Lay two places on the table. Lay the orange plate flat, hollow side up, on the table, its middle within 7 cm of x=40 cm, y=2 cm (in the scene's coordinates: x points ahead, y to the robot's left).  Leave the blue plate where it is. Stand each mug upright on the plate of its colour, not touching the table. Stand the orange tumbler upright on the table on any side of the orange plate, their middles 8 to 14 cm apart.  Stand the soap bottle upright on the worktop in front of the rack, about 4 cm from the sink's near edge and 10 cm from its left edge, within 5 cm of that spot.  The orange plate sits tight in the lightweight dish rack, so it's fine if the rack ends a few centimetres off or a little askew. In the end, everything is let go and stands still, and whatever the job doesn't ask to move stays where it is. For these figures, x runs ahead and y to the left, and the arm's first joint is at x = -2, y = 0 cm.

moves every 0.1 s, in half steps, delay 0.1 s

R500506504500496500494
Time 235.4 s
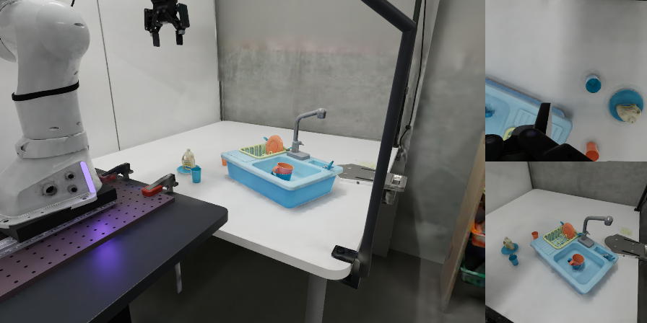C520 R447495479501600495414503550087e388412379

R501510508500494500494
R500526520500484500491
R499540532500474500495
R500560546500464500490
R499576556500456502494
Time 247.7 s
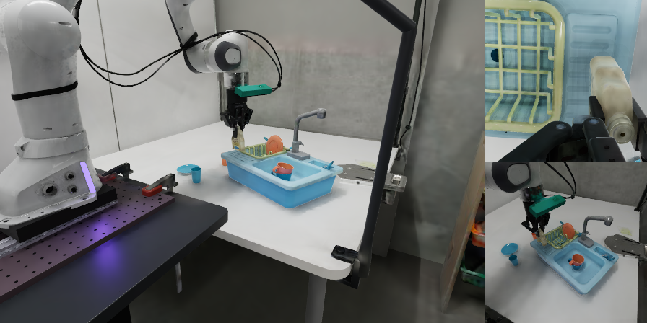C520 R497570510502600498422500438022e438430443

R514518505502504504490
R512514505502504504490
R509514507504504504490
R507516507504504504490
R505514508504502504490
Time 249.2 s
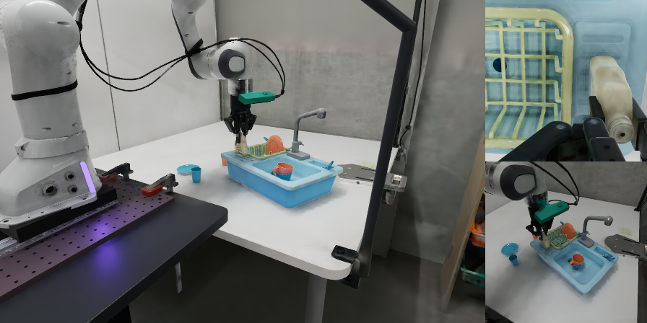C520 R500575511500600500421500439022e441433444

hold
hold
hold
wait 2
R498498498498502500526
R498496498498502500526
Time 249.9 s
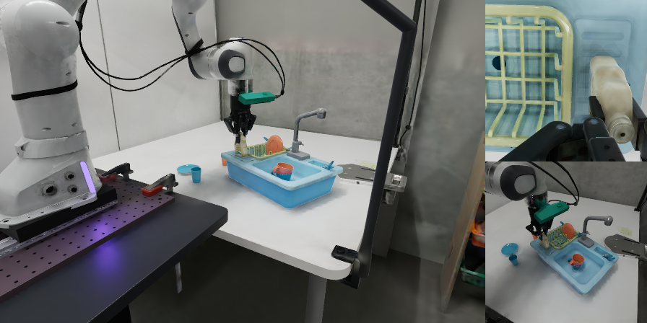C520 R500575511500600500421500439022e441433444

R498496498498502500526
R500496498498502500516
R500496498498502500507
R500496498
hold
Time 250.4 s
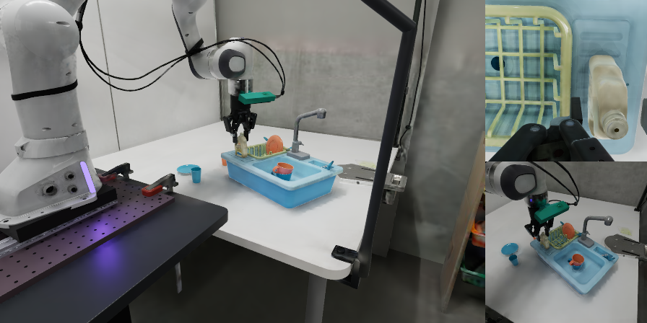C520 R499575511500600500421499439048e441433444

hold
hold
R500490500
R500484500
R500462500
R500442498
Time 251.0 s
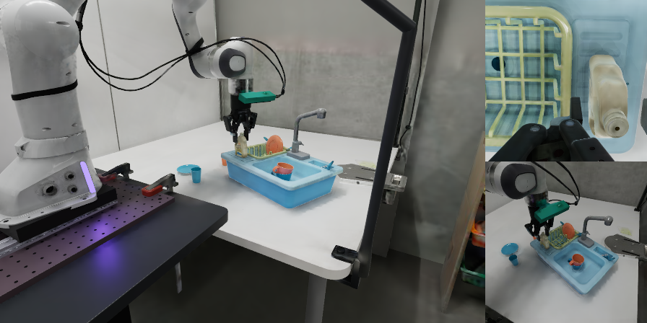C520 R500574511499600499420499440048e440432444

R508424505500500500508
R517414513500500502508
R536424529498500504509
R554442542496500506500
R549468538
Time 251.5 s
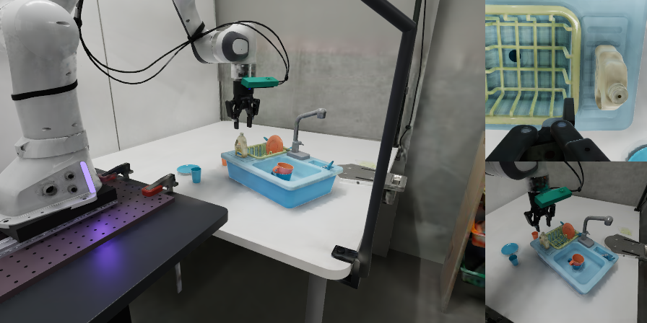C520 R503560514498600498420497440060e439430442

R560496545496500506500
R568518553496500506500
R577528560497500508500
R586532567497500508500
R592534571497500508500
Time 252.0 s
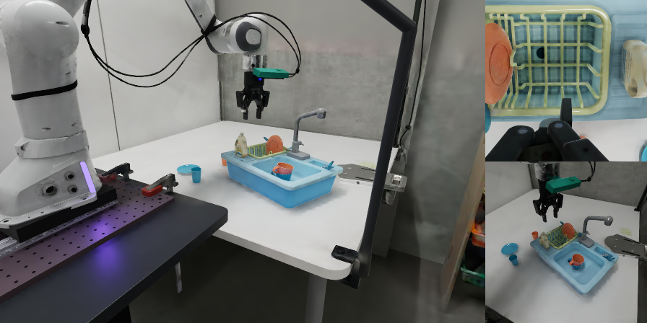C520 R513556522495600495419493442060e444437446

R590532571497500508500
R586538567499498508500
R577542562499498508500
R567546555501498508500
R554542544500498506500
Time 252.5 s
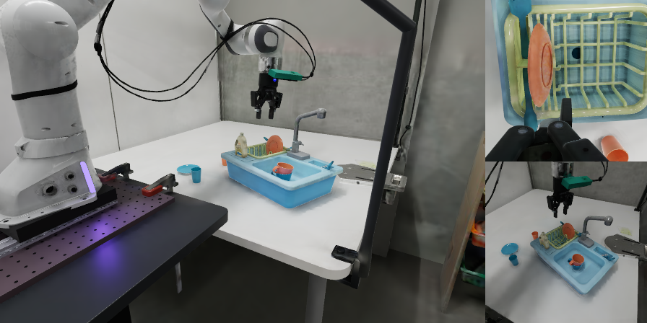C520 R525559531491599491418487444060e452454454

R545542535
R538542527
R532538522
R528536518
R523532512502496504500
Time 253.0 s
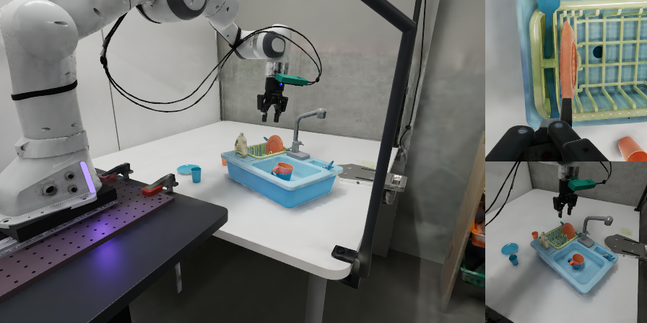C520 R529563536490599491418486444060e455467457

R519532509502496504500e514562505
R517534507504496504500
R514536505504496502500
R510532501504496502500
R508528499504496502500
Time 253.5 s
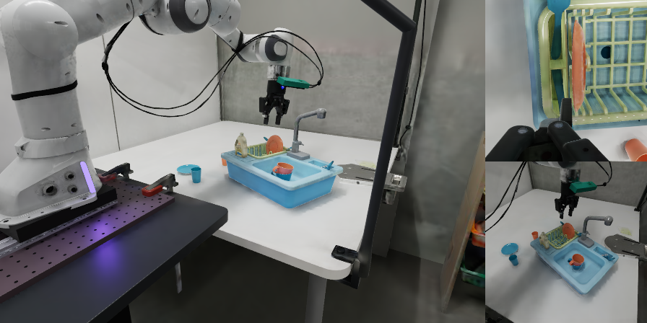C520 R531566537489599490418485444060e457473459

R508524499504496502500
R510520501504496502500
R510520501504496502500
R510520501504496502500
R508520499504496502500
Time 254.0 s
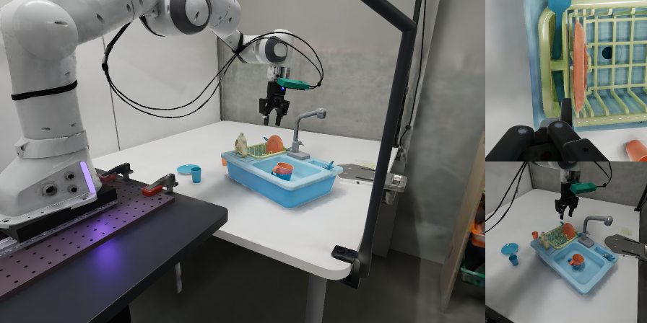C520 R531566537489599490418485444060e457474459

R508518499
R506512502
R504506506
R503502508
R500498506
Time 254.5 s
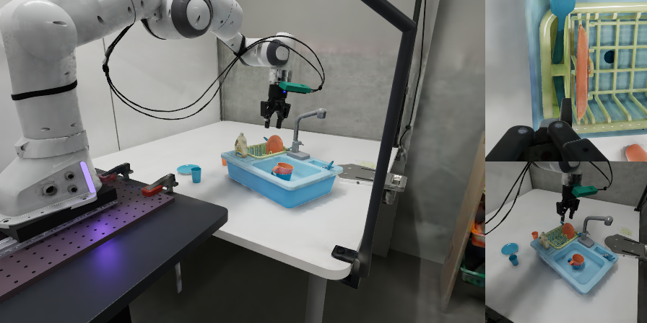C520 R532569536488599491419485443060e458476458

hold
hold
hold
hold
hold
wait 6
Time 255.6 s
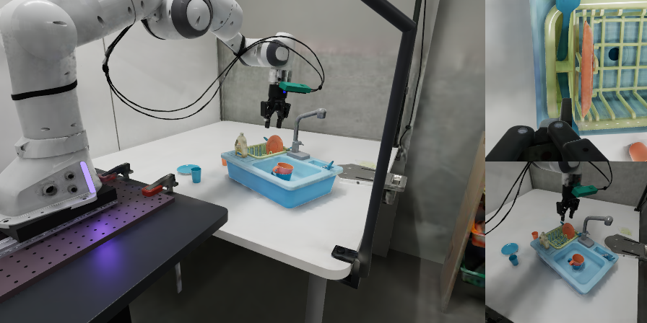C520 R532569537488599492419486442060e458476458

hold
R500496498
hold
hold
hold
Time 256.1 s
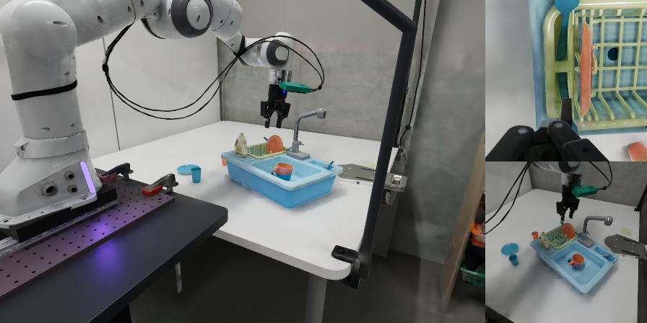C520 R532569537488599492419486442060e458476458

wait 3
R502508498
R502516496498498500500
R504536494
R505550494500494500500
R508552495500494500500
R508556499502494498500
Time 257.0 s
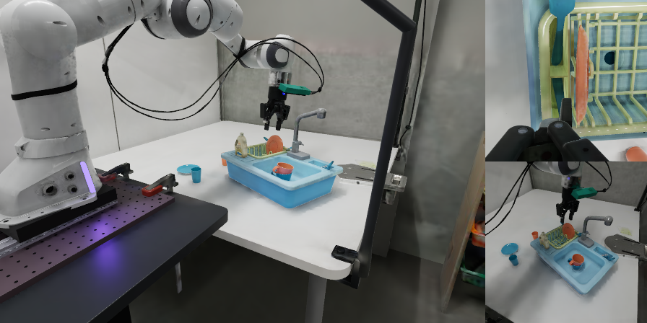C520 R531572535488599491420485442060e458476458

R510550501
R510544503
R510538503
R510530503
R510528505
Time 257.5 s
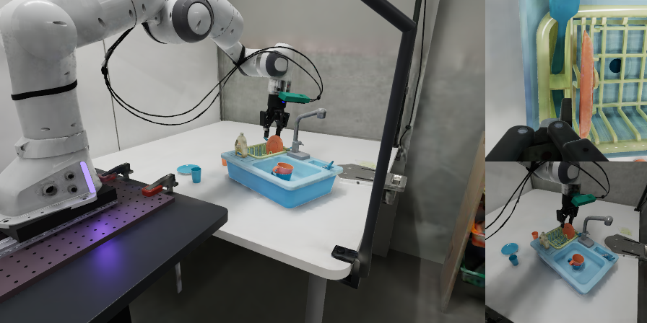C520 R531579535488599491420485442060e458479458

R510528505
R510530505
R512528505
R512526505
R513520507
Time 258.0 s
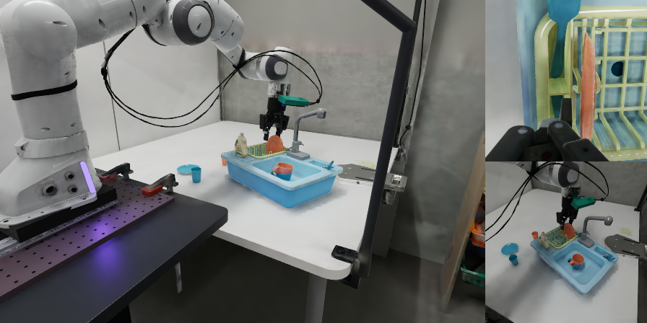C520 R531582534488599491420485442060e458480459

R513516507
R513514509
R513512509
R513512509
R513510509
R513506507502498498460
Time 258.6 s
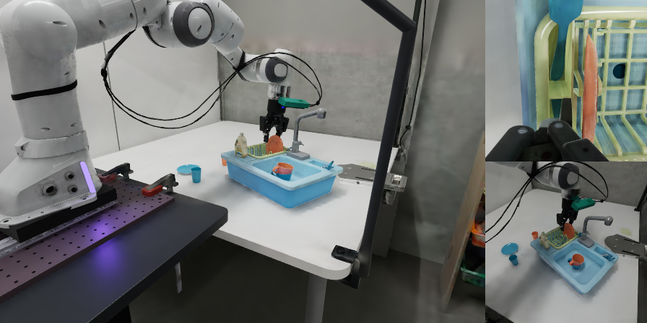C520 R531584535488599491421485441060e458482459

R511500507502498498460
R508496503500500498460
R504494500500500500460
R502494496498500500465
R498496494498500502475
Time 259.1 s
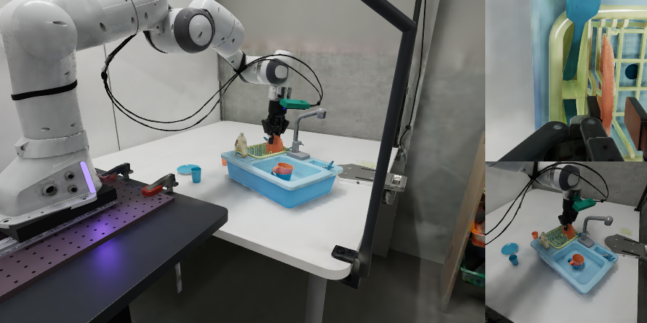C520 R533584536490599492421487440014e458485459

R496498494498500502486
R494500495498500502490
R496502496498500502491
R496502496498500502491
R496502498
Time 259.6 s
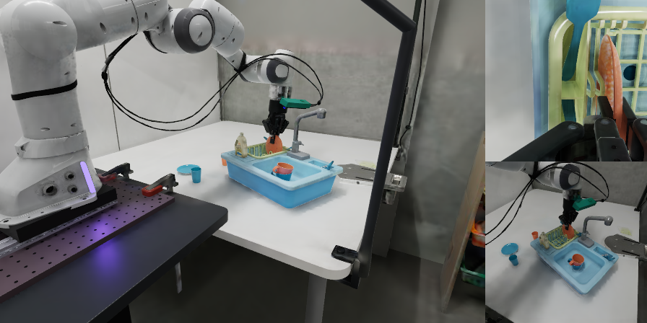C520 R533583535489599491421486440009e459485459

R498502498
R498504498
R498504500
R498504500
R498504500
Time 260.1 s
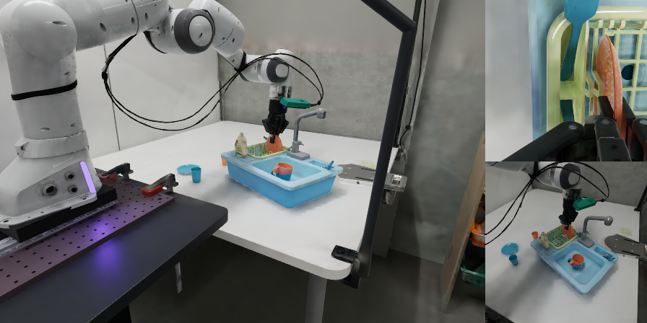C520 R532583535488599491421485440008e459485459

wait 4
R498500498
R496498496
R492494495
R489488491
R483480487
R479472484
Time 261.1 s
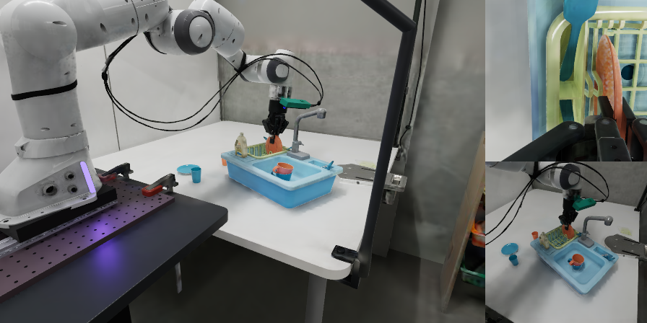C520 R532583535488599491421485440008e458484459

R472462480
R470454476
R468450475
R468448475
R468442476
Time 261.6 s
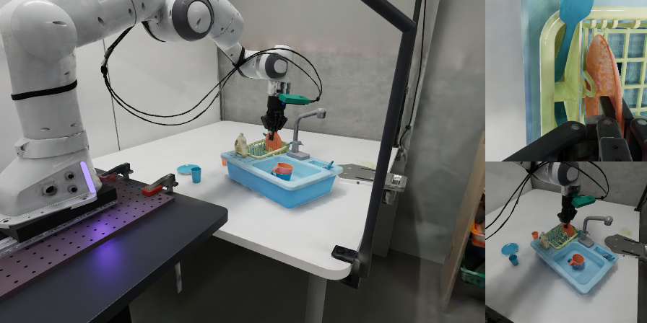C520 R530578534489599491421486440005e458476458

R470436476
R474432478
R476428480
R480434482
R482442481
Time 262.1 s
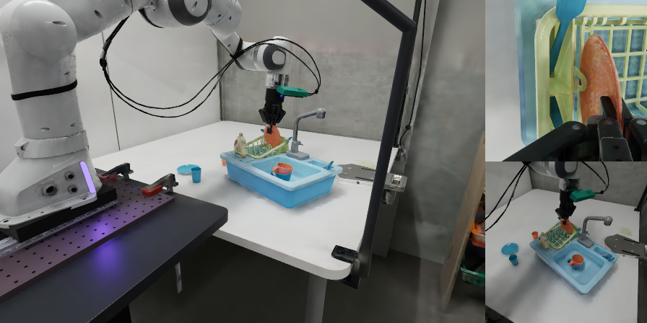C520 R528571533489599491422486439005e457468457

R485454483
R487464485
R489470485
R489474487
R491474489
